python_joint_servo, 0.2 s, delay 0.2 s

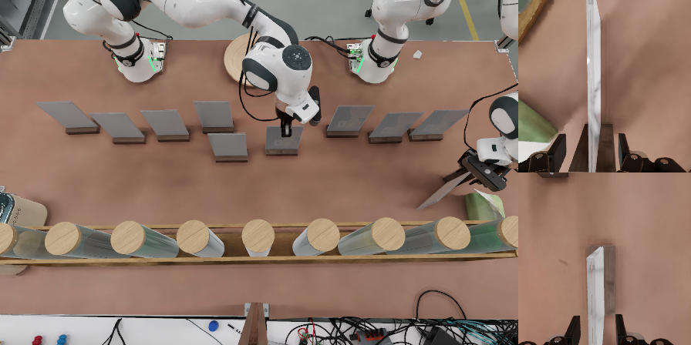R joints 53 41 7 -73 -5 114 -30, 387 103 180, -1 0 -100, 100 2 -1, 36. L joints 8 15 11 -121 -2 137 74, 544 724 142, 0 1 -100, -80 -60 -1, 52. Camera 874 19 1046, -35 0 -94, -1 100 0
right.servo_j([0.921, 0.710, 0.117, -1.279, -0.083, 1.983, -0.525])
right.gripper.move(0.036)
left.servo_j([0.134, 0.262, 0.199, -2.109, -0.038, 2.387, 1.284])
left.gripper.move(0.052)

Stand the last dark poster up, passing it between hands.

right.servo_j([0.925, 0.684, 0.118, -1.215, -0.083, 1.885, -0.525])
left.servo_j([0.147, 0.326, 0.185, -2.111, -0.073, 2.449, 1.308])
